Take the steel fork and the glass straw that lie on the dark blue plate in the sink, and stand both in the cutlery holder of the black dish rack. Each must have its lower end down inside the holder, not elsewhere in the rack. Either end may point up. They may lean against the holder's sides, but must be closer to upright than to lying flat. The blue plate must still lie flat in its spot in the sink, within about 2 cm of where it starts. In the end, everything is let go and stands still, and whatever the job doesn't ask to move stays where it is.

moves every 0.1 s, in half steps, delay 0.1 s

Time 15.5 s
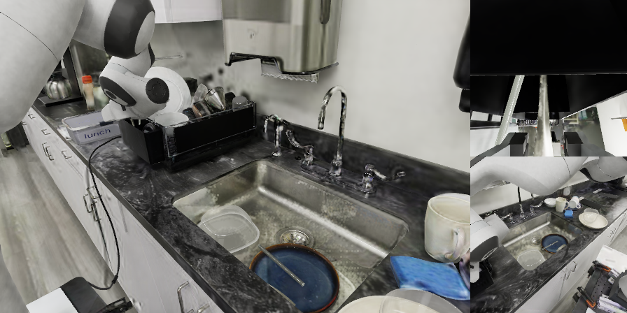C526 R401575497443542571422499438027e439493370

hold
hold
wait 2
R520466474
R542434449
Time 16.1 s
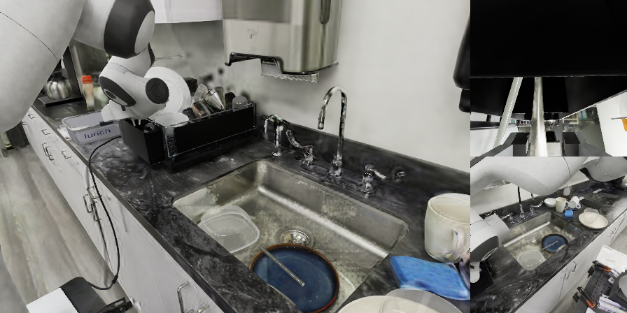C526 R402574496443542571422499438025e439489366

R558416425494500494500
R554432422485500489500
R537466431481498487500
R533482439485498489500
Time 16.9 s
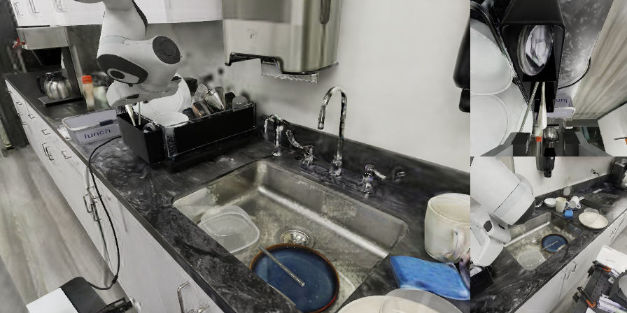C526 R421560470450560563422499438025e434467345

R534508443487498491500
R538510443487498491500
R538512443485498489500
R538514447485500489500
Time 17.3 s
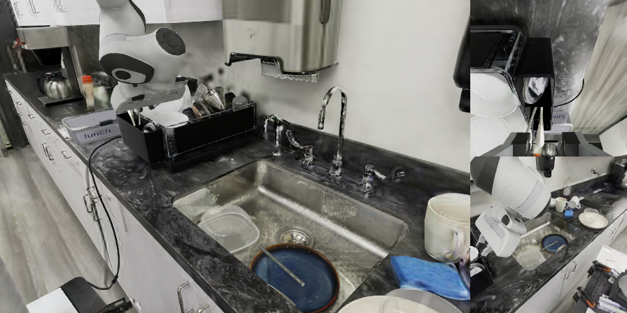C526 R430562457455570556422499437025e430462337

R538518449487500489500
R540520451487498491500
R542522453487498491500
R545524454487498489500
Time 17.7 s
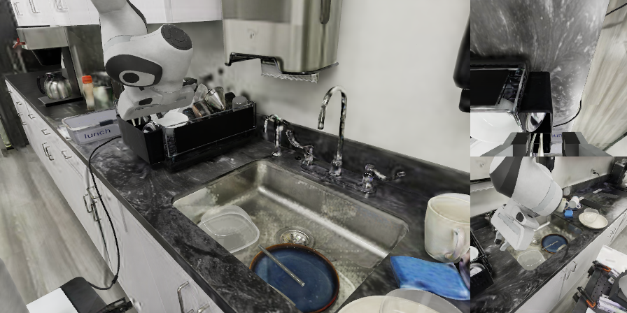C526 R438566448459576550422499437025e428460333

R543526457487500489500
R545532458485500489500
R547532464487498489500
R546534466487498489500
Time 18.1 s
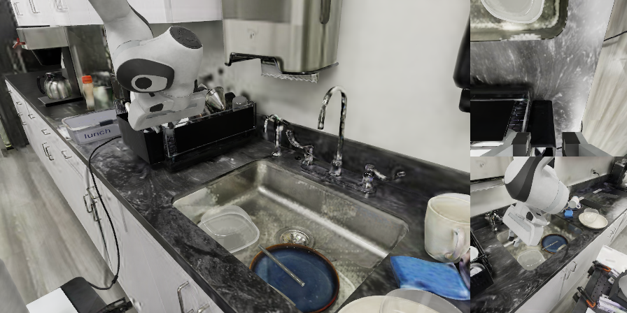C526 R447572439465584542422499437025e429460332

R546538470487500489500
R548542472485500487500
R546542476487500489500
R546542476487498489500
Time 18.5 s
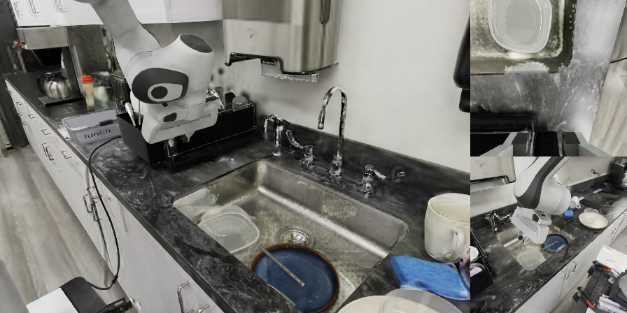C526 R457580432472590534422499437025e433461334

R548542478487498489500
R547542480487500489500
R547544480487500489500
R549544480487498487500
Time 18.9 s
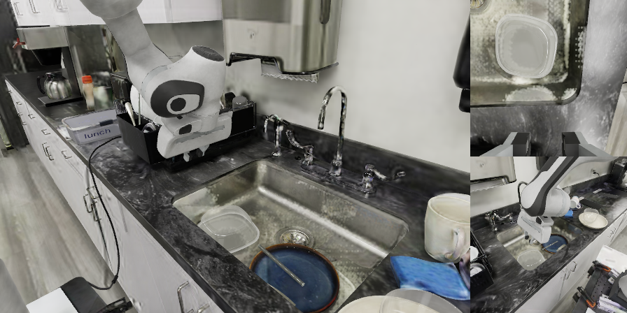C526 R468589426479595524423499436025e438464337

R546542478487498489500
R549542480487500489500
R549544480487500489500
R547542480487498487500
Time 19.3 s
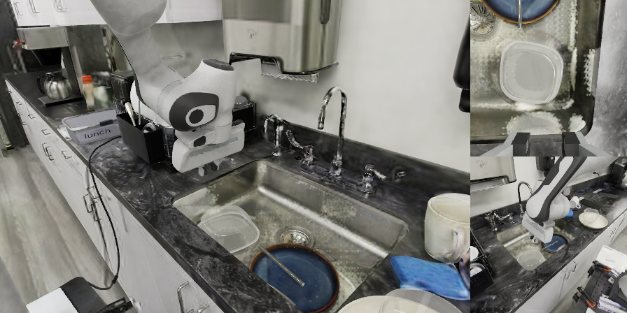C526 R478598420486598515423499436025e442468341

R547544480487498489500
R548544478487500489500
R549542480489500489500
R549544480489498487500
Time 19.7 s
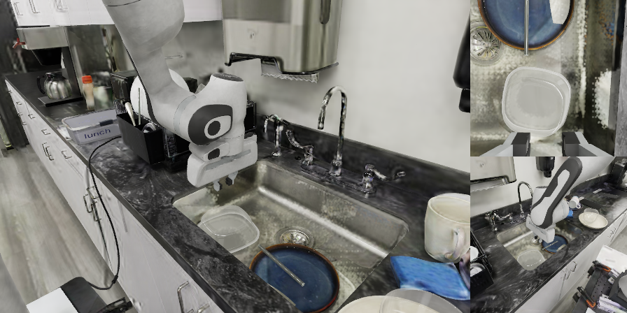C526 R487606415492599508423499436025e445472346

R549544480487498487500
R547544480487500489500
R549544480487500489500
R549542480487498489500
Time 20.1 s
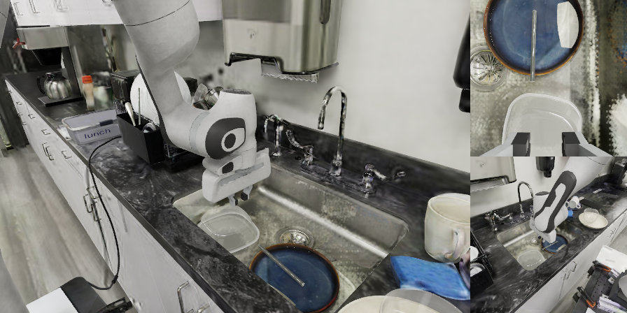C526 R498615409501600497423499436025e448478352

R545538482487498489500
R527526492493498492500e492524531
R522518494498498494500e494518523
R518518495498500496500
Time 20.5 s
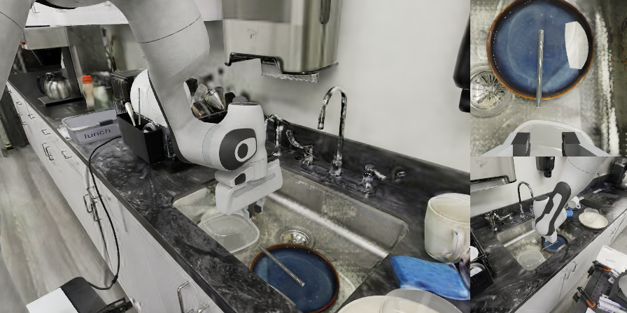C526 R504620406505600493423499436025e449483357

R523524490
R521520492
R514514499
R508510499498498498500
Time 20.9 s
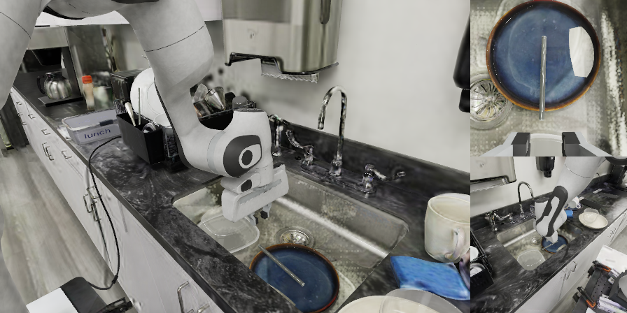C526 R507623404506599491423499436025e450485358

R510512499
R512512499
R512512499
R510510499
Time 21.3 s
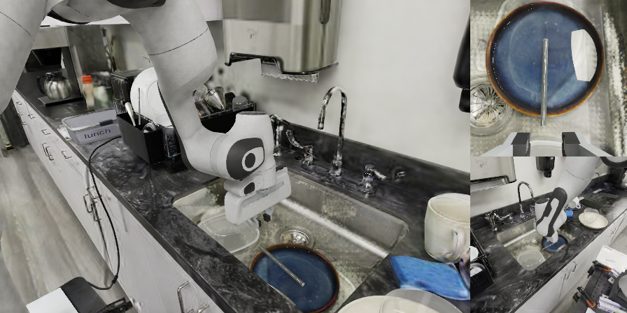C526 R509625403507599490423499436025e450487359

R504508502e495508510
R500504504e493506509
R498502506
R500502504
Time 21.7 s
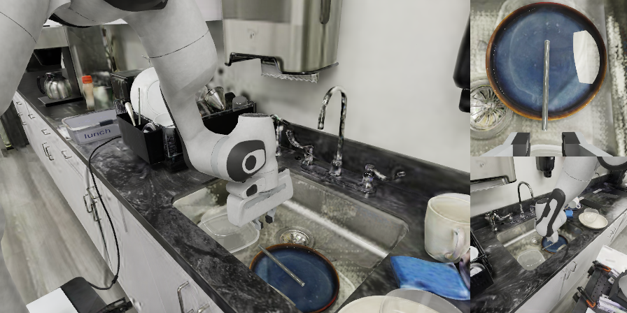C526 R510626403507599491423499436025e450487360

hold
R500504502
R498502502
hold
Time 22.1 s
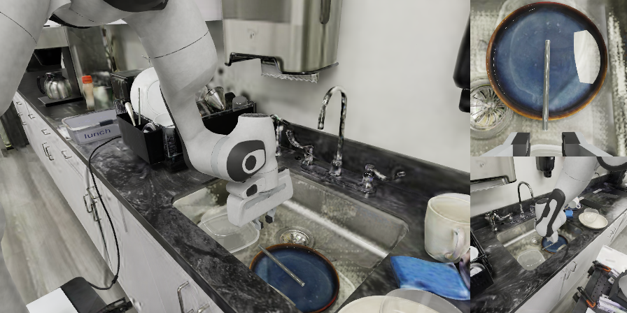C526 R510626403507599491424499435025e450488360

hold
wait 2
R504528498
R506554496500502500500
R510576495500504498500
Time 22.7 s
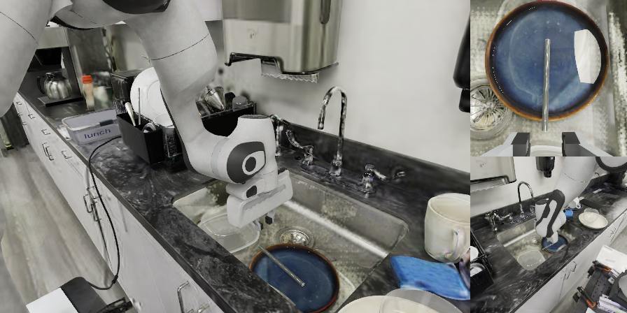C526 R510633402507599490423499436025e452492362

R510572497
R508564499500502500500
R508564497
R508552497
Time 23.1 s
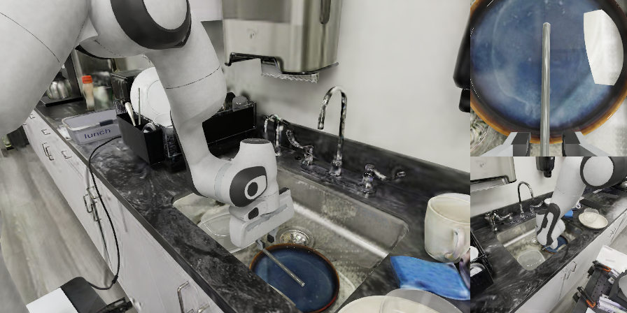C526 R512646401507599489422499437025e456502366

R506538500
R502518502
R502512500
R502510500
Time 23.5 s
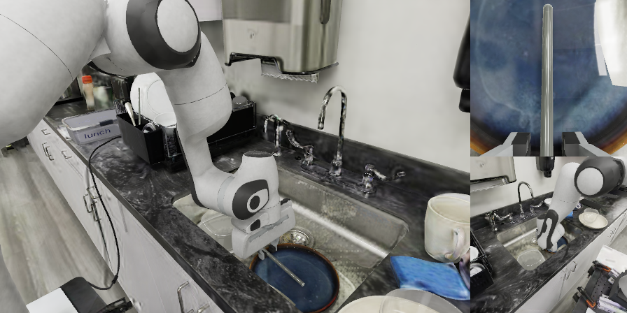C526 R512650401507599490422499437025e458506367

R502506500
R500502502502500500495
R500502500502500500495
R500502500500500502494
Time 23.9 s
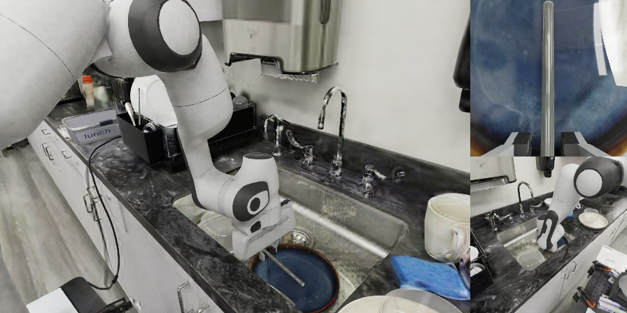C526 R512651401508599490422500437015e458507367

R500502498500500502495
R502500500500500500494
R500500500500500500495
R498502500500500500495
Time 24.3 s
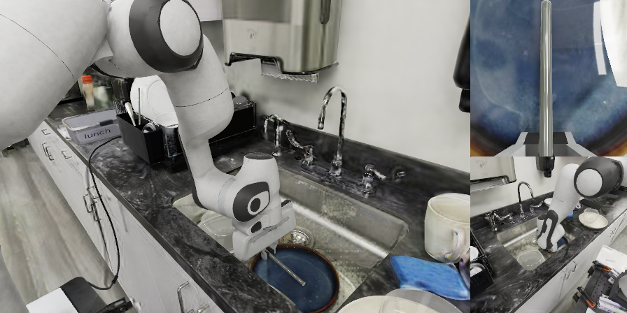C526 R512651401507599490422499437009e458507367

R500500500500500500495
R500490500500500500507
R500480500
R500452500
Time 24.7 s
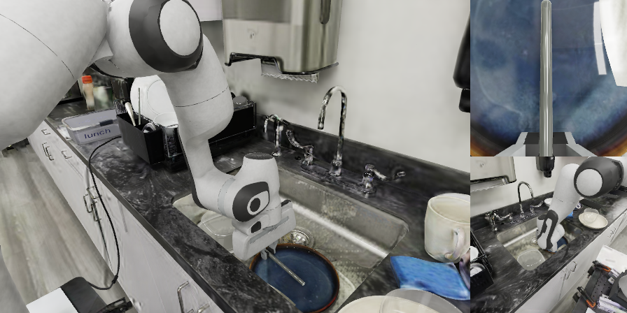C526 R513650402507599491422500437009e458505366

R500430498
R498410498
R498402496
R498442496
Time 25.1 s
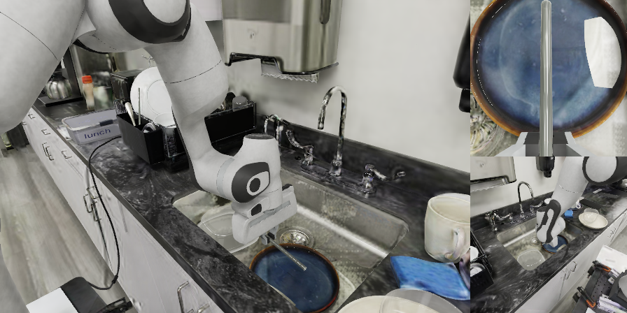C526 R513633402507599491422500437002e455496363

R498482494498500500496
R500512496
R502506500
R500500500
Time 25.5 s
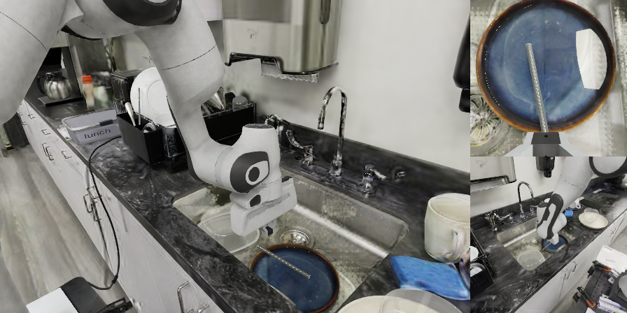C526 R512631402507599490422499437000e453492362

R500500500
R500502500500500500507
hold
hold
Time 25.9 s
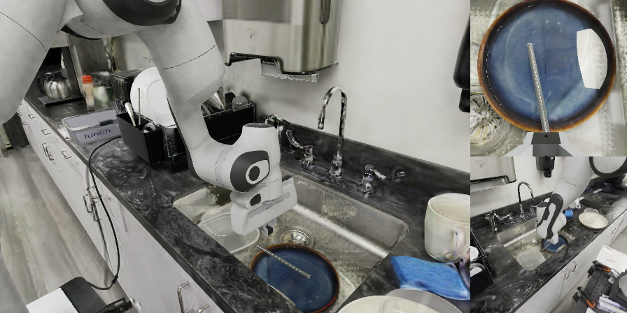C526 R512631402507599490422499437000e453492362

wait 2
R502518500500492498526
R504532500498484498526
R506544502498480496518
R508540503498480496500
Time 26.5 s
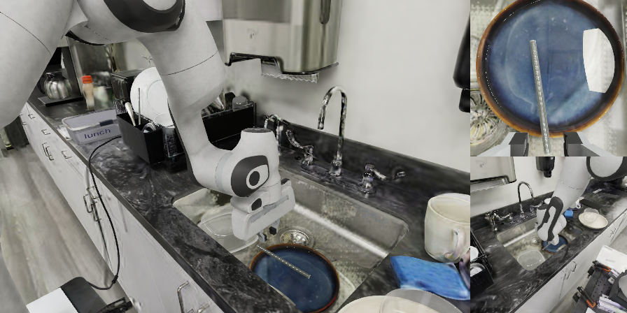C526 R513638402510599490430499429026e454496364

R508536501500480496500
R506536500498482498500
R506538498500490498500
R506538500
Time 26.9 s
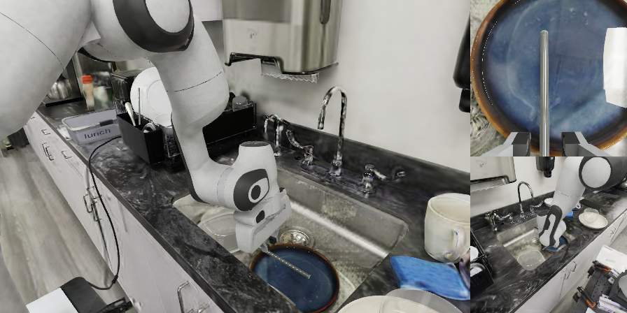C526 R514645401512599490437500422024e457503366

R506534500
R506530500
R506520502
R504514502
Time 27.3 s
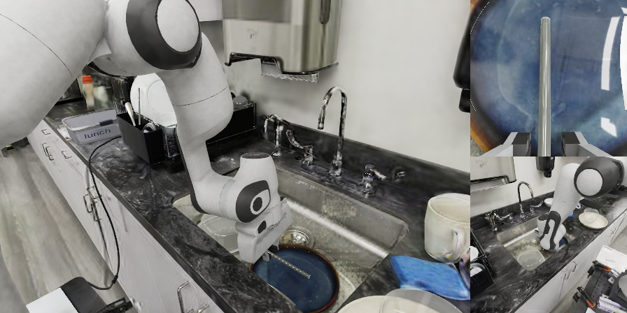C526 R514651401512599490437500422024e458507367

R502508500
R502504500
R502500500500500500495
R500500502500500500495
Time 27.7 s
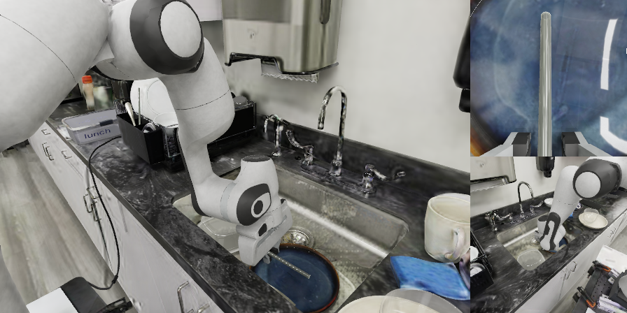C526 R515651401512599490437500422023e459508367

R500500502500500500494
R500500500500500500495
R502500500500500500494
R500500500500500500495
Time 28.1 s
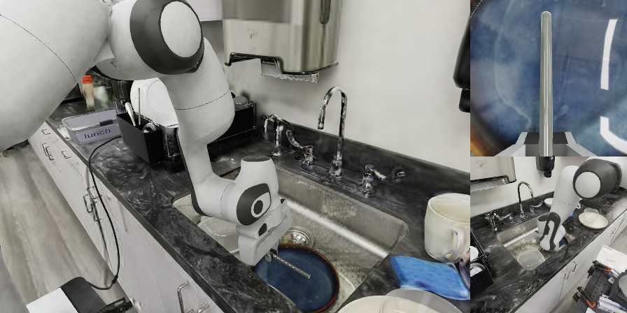C526 R515651401512599490437500422009e459508367

R500500500500500500495
R500500500500500500495
R500490500500500500507
R500480500
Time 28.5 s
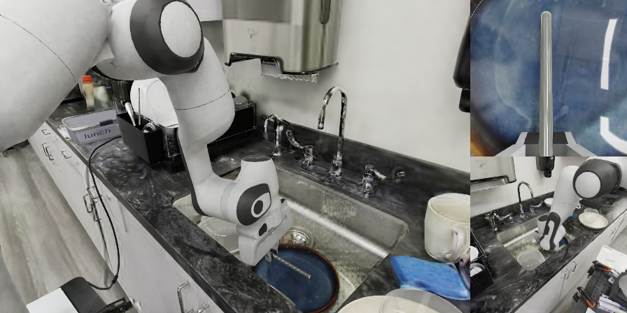C526 R515651401512599490437500422009e458507367

R500452500
R498430498
R496410498
R496404496
